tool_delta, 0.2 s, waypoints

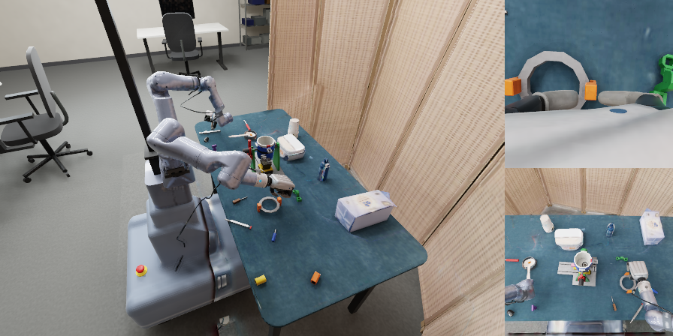R 118 800 754, -11 97 23, 91 1 41, 20, tips -7 110 107, -24 130 133, -28 82 82, -48 88 81, -64 89 70. L -280 835 1407, -28 96 -8, -25 0 97, 26, tips -17 107 106, -2 129 134, 8 89 66, 27 85 67, 45 85 61. Camera 873, -1 65 76, 100 1 0

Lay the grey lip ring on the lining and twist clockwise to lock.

R494500504498500503507t500500500i500500500 L500500500500500500506t500500499i500500500
